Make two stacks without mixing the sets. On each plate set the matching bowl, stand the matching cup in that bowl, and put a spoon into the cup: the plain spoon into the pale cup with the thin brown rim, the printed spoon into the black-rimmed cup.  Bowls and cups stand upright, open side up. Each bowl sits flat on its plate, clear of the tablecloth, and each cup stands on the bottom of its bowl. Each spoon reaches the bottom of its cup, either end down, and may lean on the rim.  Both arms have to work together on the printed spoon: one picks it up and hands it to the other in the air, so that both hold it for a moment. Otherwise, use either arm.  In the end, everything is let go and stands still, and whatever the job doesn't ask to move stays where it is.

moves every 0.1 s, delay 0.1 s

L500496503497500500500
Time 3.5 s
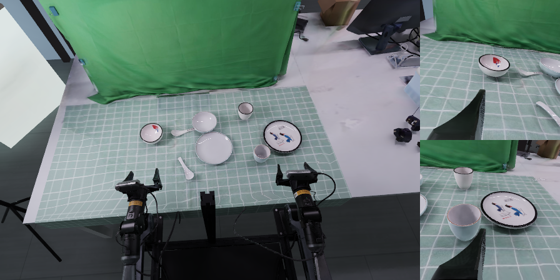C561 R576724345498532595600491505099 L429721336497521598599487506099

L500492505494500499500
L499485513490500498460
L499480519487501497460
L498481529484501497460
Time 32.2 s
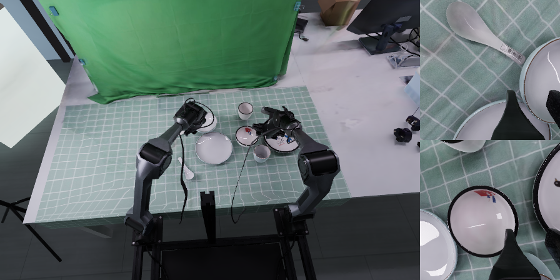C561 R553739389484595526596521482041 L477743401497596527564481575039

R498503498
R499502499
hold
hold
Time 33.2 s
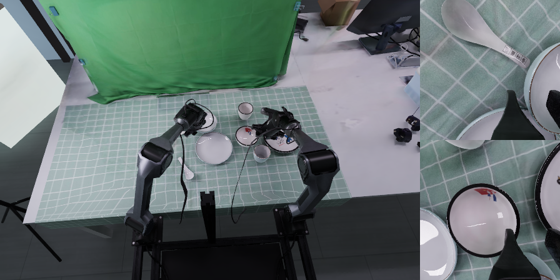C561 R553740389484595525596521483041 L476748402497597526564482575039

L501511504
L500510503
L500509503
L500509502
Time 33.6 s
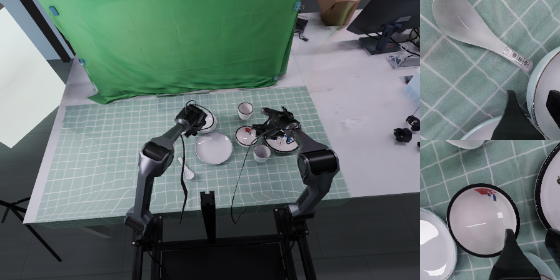C561 R553740389484595525596521483041 L477750403497597526564482575039

L500508502
L500506502
L500505501
L499503501
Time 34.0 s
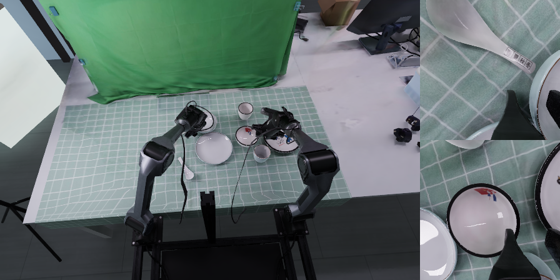C561 R553740389484595525596521483041 L477752403497597526564482575039

L500502501501500500461
L500502501501500500461
L500502501501500500477
L500501500500500500494
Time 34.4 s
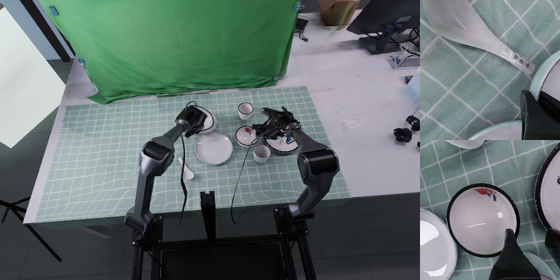C561 R553740389484595525596521483041 L477753403498596527564481575006

L500502499499500500494
L500502499499500500494
L499502499
L499502499
L499502499
L499502499
L499502499
L499502499
L500502499
L500502499
L500502499
L499502499
L500502499
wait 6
L499494498
L499486496499500501494
L502473489499503501494
L505461482500506500494
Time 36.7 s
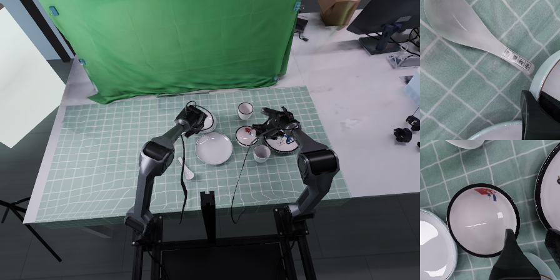C561 R553740389484595525596521483041 L476752403498597526564482574006

L509460473502508500494
L515463467504510499495
L520467464505510498495
L517474476506508498495
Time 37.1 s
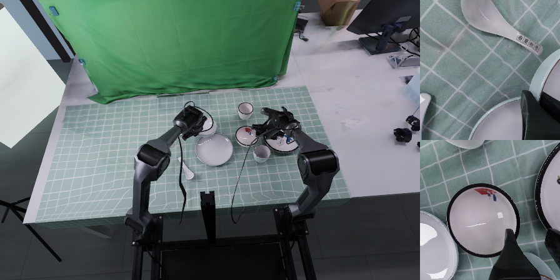C561 R553740389484595525596521483041 L476745394497597522568486572006

L517475477507508497495
L518473475507508497495
L519472472507509497495
L516474479507507497495
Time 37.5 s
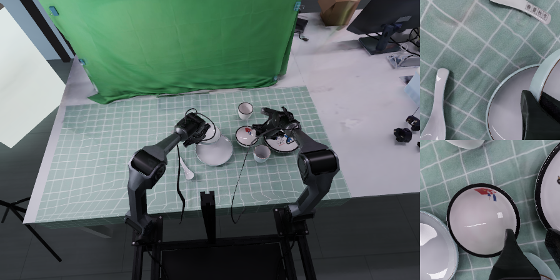C561 R553740389484595525596521483041 L480741381499598522575487564006

L514483485508506497495
L512490488508505497495
L511494490507505497495
L510492495507504497495
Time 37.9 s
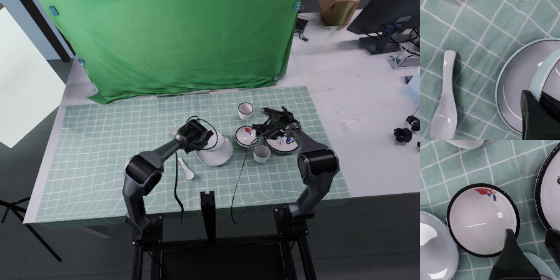C561 R553740389484595525596521483041 L482741373500597523580486559006

L508492501507502497495
L507492505507501497495
L506493507507501496495
L506494507507501496495
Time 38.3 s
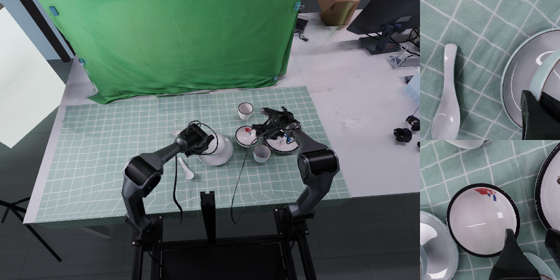C561 R553740389484595525596521483041 L483743371501597523581486557006

L506492507506501497495
L506492508506500497495
L506493508506500497495
L506495508506500497495
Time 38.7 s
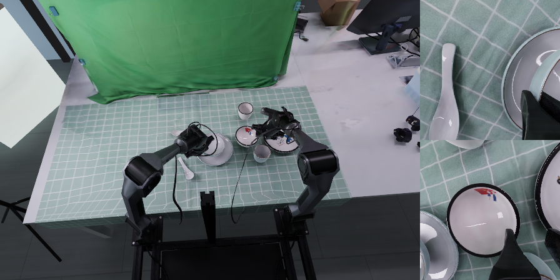C561 R553740389484595525596521483041 L483745371502597524581485557006

L506494507505501498495
L505492507505501498495
L505491507505501498495
L506490507505501498495
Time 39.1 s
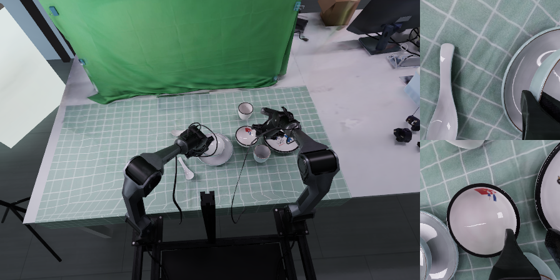C561 R553740389484595525596521483041 L483746371502597524581485557006

L506490507505501498495
L505490507505501498495
L506489507505501497495
L506489506505501497495
L506489507505501498495
L506489507505501498495
L506489507505501497495
L506489507505501497495
L505489507505501498495
L505489507505501498495
L506489506505501497495
L506489506505501498495
L506489507505501498495
L506489507505501497495
L506489507505501497495
L506489507505501498495
L505489507505501498495
L505489506505501497495
L506489507505501497495
L506489507505501498495
L506489507505500498495
L506489507505500497495
L505497503504501497495
L504505499502502497495
L507505503505502494495
L511501508508502491495
L512501509509502491495
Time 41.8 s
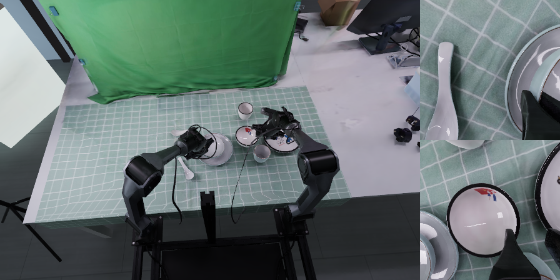C561 R553740389484595525596521483041 L483749370504597526581482556006

L512500508508502492495
L509500506506501493495
L507501505505501495495
L505500504504500496495
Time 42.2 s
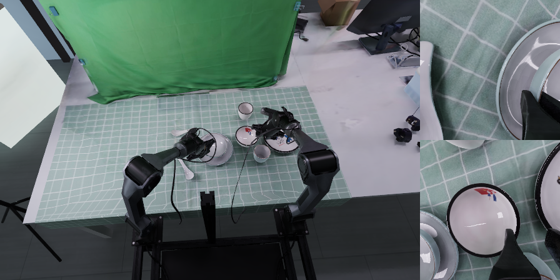C561 R553740389484595525596521483041 L486751372511595531581474553006

L503500503503500498495
L502499502
L502499501
L502499502501500499525
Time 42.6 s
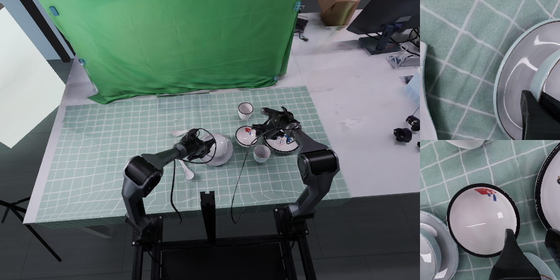C561 R553740389484595525596521483041 L487751372513594532580471552006

L501499502501500499525
L501499501501500499516
L502498502
L502497502
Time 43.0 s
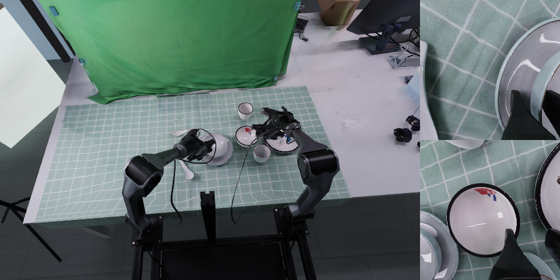C561 R553740389484595525596521483041 L487752372513594532580472553029

L502496503
L502496503
L501488500
L500479498
L499472497501497498500
L498466497500493496500
L497469504498487494500
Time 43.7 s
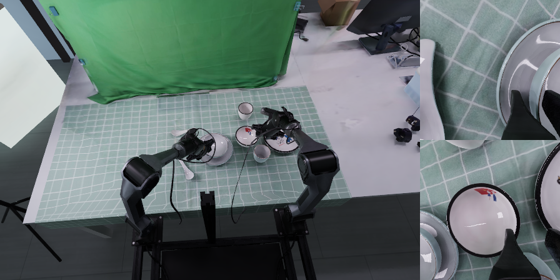C561 R553740389484595525596521483041 L486749371512594531580473554029

L495474510496482493500
L491480517495479492533
L489485520495477492533
L487491522494477492518
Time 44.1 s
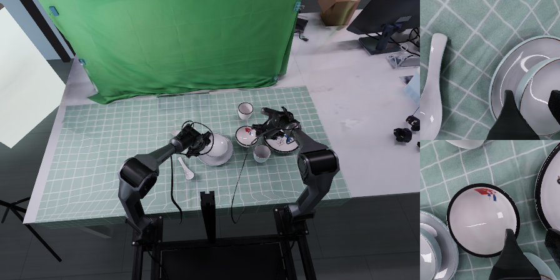C561 R553740389484595525596521483041 L484743373512595528569472567043

L486493522493478491500
L485493523493478491500
L485493523493478491500
L486493522494478491500
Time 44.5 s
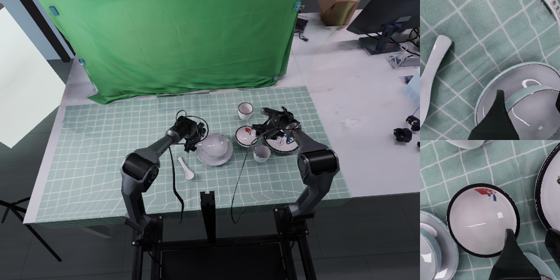C561 R553740389484595525596521483041 L479742381513597522545475586061

L486493521494479490500
L485493521494479490500
L485492521493479490500
L484492521493479489500
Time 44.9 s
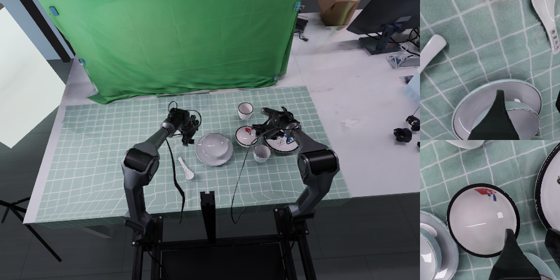C561 R553740389484595525596521483041 L474741389517597518521479595061

L483491521494479489500
L481491522494479489500
L480491523494479489500
L480493522494479488500
